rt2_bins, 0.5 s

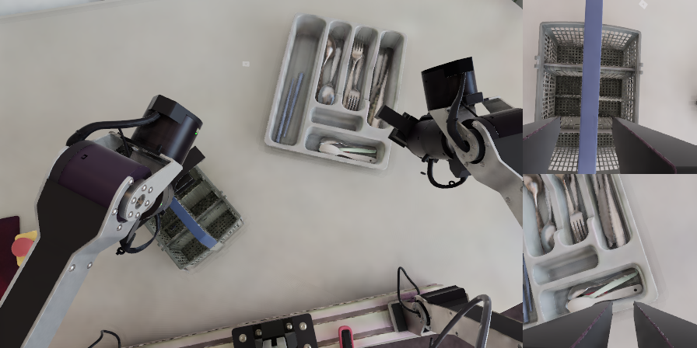R 315 -296 194, 35 -9 -93, -65 -75 -17, 16. L 283 132 259, 23 13 -96, 50 -86 0, 39. Camera 147 -1 762, 26 -5 -96, -19 -98 0

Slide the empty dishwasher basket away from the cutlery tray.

0 91 105 140 132 94 171 204 128 128 128 128 128 128 137
